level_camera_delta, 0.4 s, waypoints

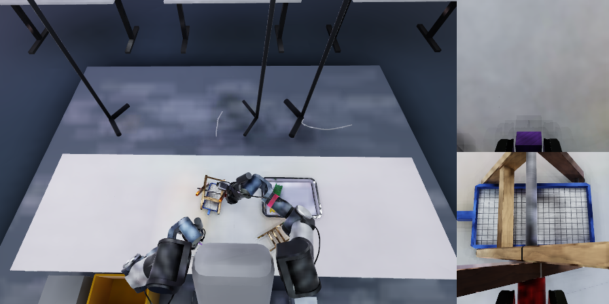R -16 1283 500, -49 86 13, 27 1 96, 22. L -195 1367 269, 0 100 0, 47 0 88, 18. Camera 1400, -1 85 53, 100 1 0

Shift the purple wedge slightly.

R500500500500500500478 L500505499499501500482
